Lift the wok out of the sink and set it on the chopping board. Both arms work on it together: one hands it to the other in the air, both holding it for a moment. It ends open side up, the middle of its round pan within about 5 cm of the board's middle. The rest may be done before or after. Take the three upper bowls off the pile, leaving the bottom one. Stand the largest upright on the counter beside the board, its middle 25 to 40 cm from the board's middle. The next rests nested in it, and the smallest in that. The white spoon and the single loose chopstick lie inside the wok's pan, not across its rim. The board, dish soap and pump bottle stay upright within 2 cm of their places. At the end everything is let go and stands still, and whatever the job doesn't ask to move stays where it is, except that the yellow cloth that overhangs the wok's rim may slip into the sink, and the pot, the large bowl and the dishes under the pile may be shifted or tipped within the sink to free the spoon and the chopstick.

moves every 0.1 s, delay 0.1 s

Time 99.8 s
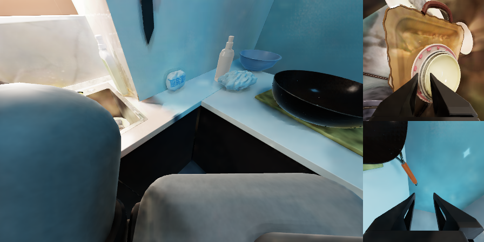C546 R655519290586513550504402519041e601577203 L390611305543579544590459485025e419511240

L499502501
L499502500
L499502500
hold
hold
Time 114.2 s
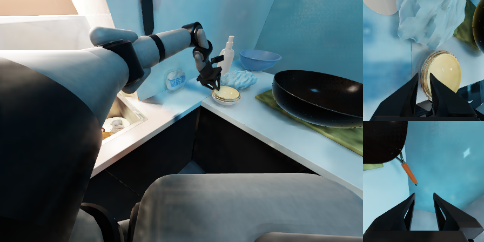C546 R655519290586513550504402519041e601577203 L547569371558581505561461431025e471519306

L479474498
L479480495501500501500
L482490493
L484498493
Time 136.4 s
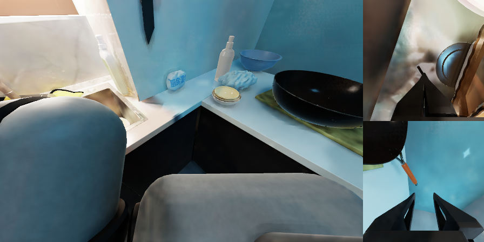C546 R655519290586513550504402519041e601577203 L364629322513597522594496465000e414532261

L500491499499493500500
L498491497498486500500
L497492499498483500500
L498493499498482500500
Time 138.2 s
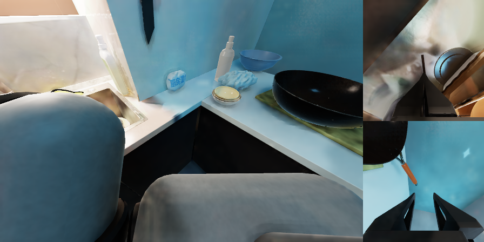C546 R655519290586513550504402519041e601577203 L364627317506598517600493504003e415529261

L501509501500500500513
L501510501
L501508498
L500507498
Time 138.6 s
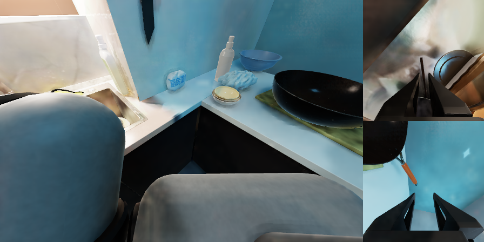C546 R655519290586513550504402519041e601577203 L364628318507598518600492504019e415530262

L498506498
L498507498
L499507499
L499507499
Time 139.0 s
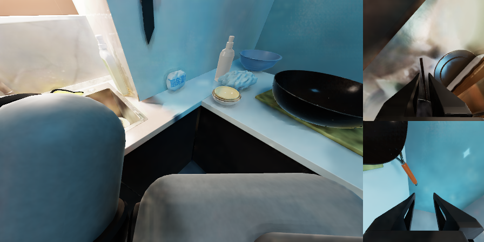C546 R655519290586513550504402519041e601577203 L364630318507598517600492504019e415531262

L499508498
L499508498
L500500500500500500500
L500500500
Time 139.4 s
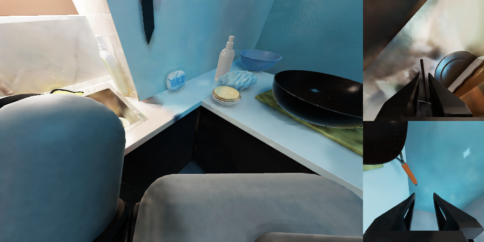C546 R655519290586513550504402519041e601577203 L364630318507598518600492504019e415532263

hold
L500502499
L500502498
L500502498
L500502499500500500495
L500503499500500500495
L500503499500500500493
L500503499500500500495
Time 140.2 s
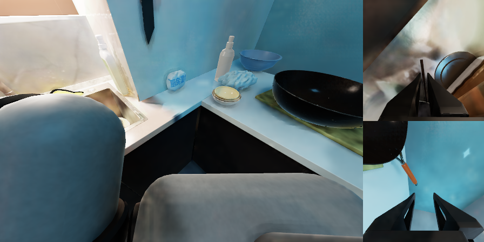C546 R655519290586513550504402519041e601577203 L364630319507598518600492504014e415532263

L500502500500500500495
L500502500500500501495
L500502500500500500495
L499501500500500501495
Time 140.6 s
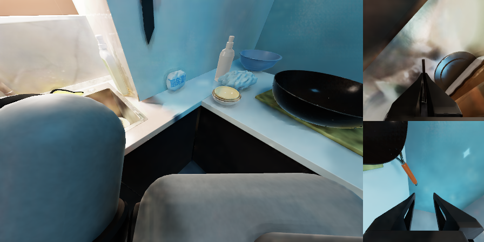C546 R655519290586513550504402519041e601577203 L364630319507598519600492504005e415532263

L499502499
L499501499
L499502500500500500506
L500506501
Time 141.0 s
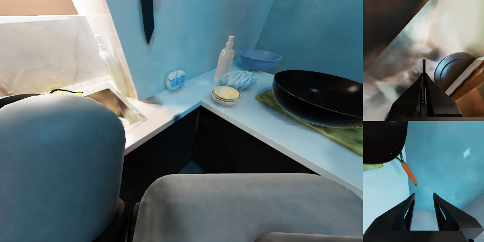C546 R655519290586513550504402519041e601577203 L364630319507598519600492504005e415532263

L501507500
L502506499
L503506500
L503507500
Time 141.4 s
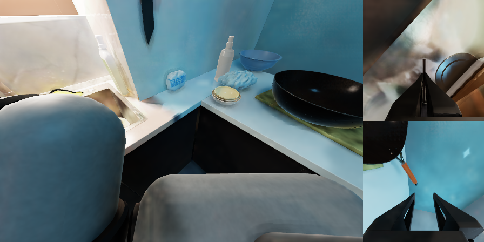C546 R655519290586513550504402519041e601577203 L364630319506598519600493504005e415532263

L503508500
L500500500500500500500
hold
hold
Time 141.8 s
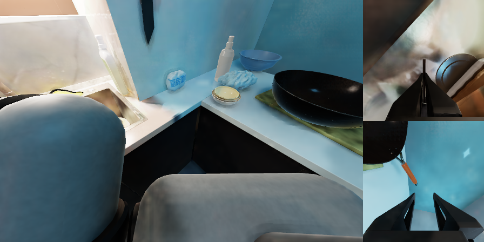C546 R655519290586513550504402519041e601577203 L363630319506598519600493504005e415533263

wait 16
L501498502502503500490
L502496504504506499496
L503491507505512500496
L503486507506516501496
L501483507504518503496
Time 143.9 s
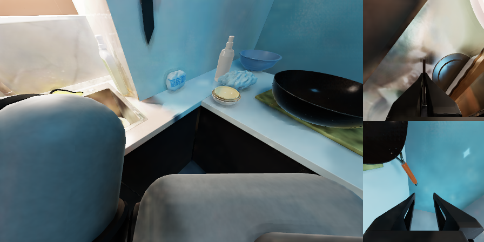C546 R655519290586513550504402519041e601577203 L365629321509597523599492494005e415531262

L499481508502518504496
L501476509500518505496
L503474508499518505496
L503463505497514503496
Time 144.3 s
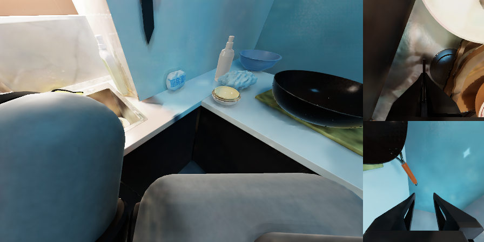C546 R655519290586513550504402519041e601577203 L367622324511597521593498464005e415526258

L503456500494509502496
L504449500496506501496
L506448502498505499496
L510447501499504497496
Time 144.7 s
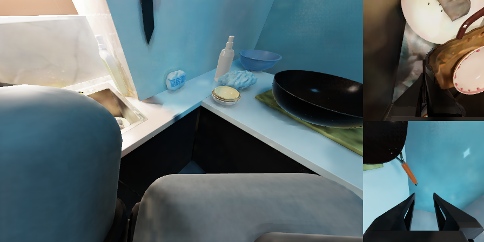C546 R655519290586513550504402519041e601577203 L370605324512598513587495451005e416518255

L513447501500504496496
L526449501502505495496
L535455498503505495496
L523474497502503497496
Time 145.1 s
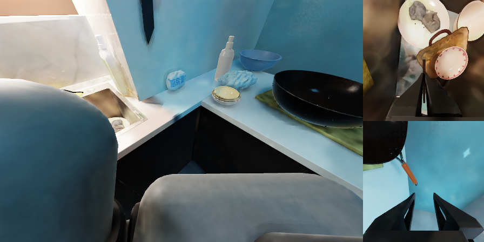C546 R655519290586513550504402519041e601577203 L380586324519597511583490445005e418511248

L504490498
L497499497
L497500498
L497500498
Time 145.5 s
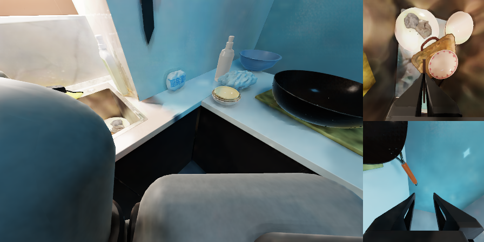C546 R655519290586513550504402519041e601577203 L384581324521597512582489443005e419508245

L498500499
L498500499
L498500499
L498500499
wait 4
L521488498501503498496
L541475495502506496496
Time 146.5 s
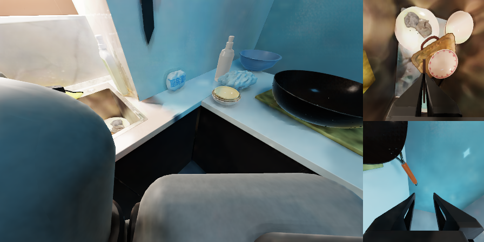C546 R655519290586513550504402519041e601577203 L384581323522597512582489444005e419507244

L546471498503508496496
L536476500503507498496
L533483498502506498496
L525490499501505498496
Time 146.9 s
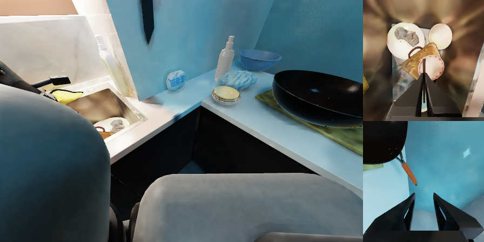C546 R655519290586513550504402519041e601577203 L398571322526596513577487437005e421503237

L525490501502506499496
L531489502502507499496
L538487503502509499496
L526491502501507500496
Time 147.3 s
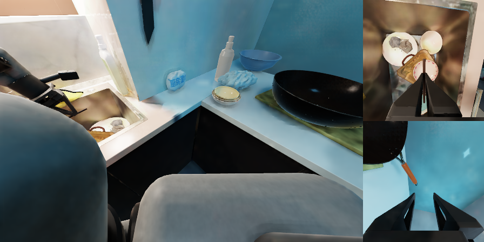C546 R655519290586513550504402519041e601577203 L409567322529595512571487431005e422502233

L526493503502507501496
L532493505502509502496
L539491507503512502496
L525494505502508502496
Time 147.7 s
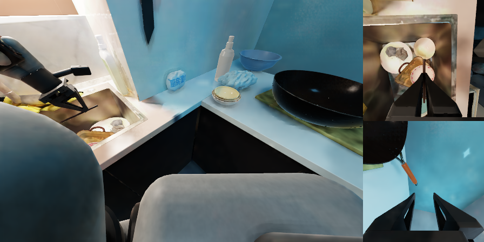C546 R655519290586513550504402519041e601577203 L420563323530595510563488424005e423501232

L527496507502508502496
L533496510502511503496
L541495512503514504496
L529496509503510503496
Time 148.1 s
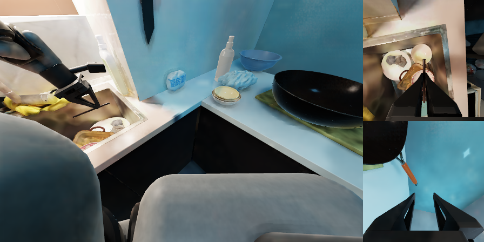C546 R655519290586513550504402519041e601577203 L433561325528596508552492415005e423501233

L528497508503509503496
L532496510503511504496
L542495512503514504496
L530496509503510502496
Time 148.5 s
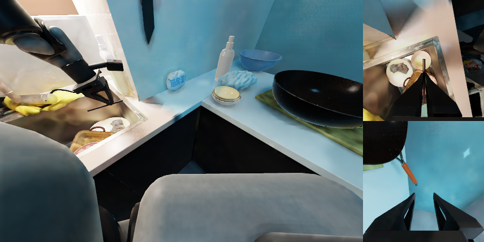C546 R655519290586513550504402519041e601577203 L444559329525597507541496409005e422502237

L529497507503510502496
L534496509503512503496
L542495510503514504496e494510526
L531497507502510503496e494509521
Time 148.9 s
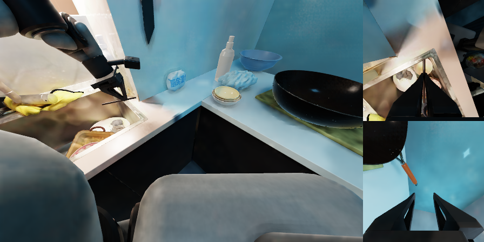C546 R655519290586513550504402519041e601577203 L456556333522597508528502404005e421503243

L528507503499509502496
L532507504499510502496
L541497509502514503496
L531496506502511502496
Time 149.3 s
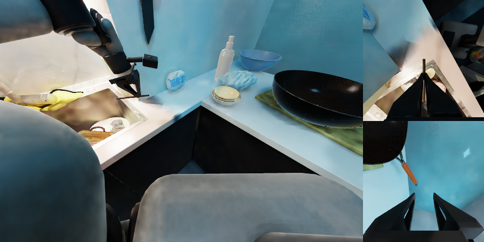C546 R655519290586513550504402519041e601577203 L465557335520598506517503402005e420505251

L531497505502510502496
L535496507503512503496
L542495508503514503496
L530497505502510502496e511498518
